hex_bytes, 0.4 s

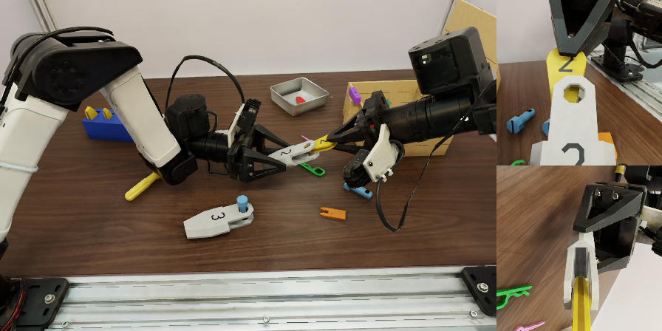R 138 321 423, -74 54 40, -53 -84 15, 10. L 51 374 445, 95 -2 -30, -30 0 -96, 49. Camera 454, -2 66 75, 100 3 0

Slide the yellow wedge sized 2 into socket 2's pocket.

81F80D87D7FA8077F9FFF800800800800800800F04
